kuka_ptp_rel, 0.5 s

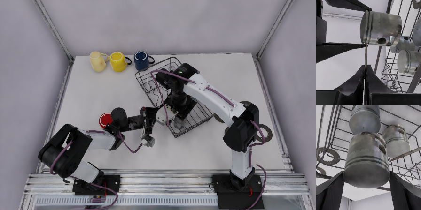R joints 45 111 112 -91 1 -99, 284 -71 190, 0 0 -100, 59 81 0, 59. L joints -33 86 21 64 46 83, 264 17 185, 19 -98 -1, -14 -2 -99, 2. Camera -156 7 954, 51 3 -86, 0 -100 -3

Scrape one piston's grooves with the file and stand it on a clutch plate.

R: PTP_REL {A1 1.27, A2 0.02, A3 0.03, A4 0.01, A5 0.02, A6 1.94}
R: GRIP(18.3)
L: PTP_REL {A1 -0.88, A2 -0.17, A3 0.05, A4 -0.30, A5 -0.17, A6 0.12}
L: GRIP(0.0)
